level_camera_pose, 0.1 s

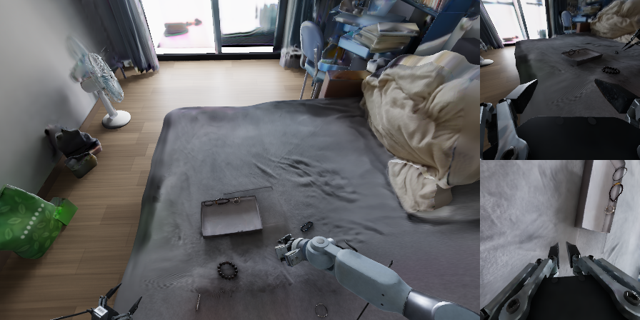R 180 1021 361, -31 85 42, -32 -51 80, 15. L -413 959 164, 42 26 87, 90 -2 -43, 101. Camera 1113, 0 76 64, 100 0 0
R545755340469585542468449580015 L397740291542526587590498457101

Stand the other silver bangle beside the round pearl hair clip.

R553755328475591534469459586016
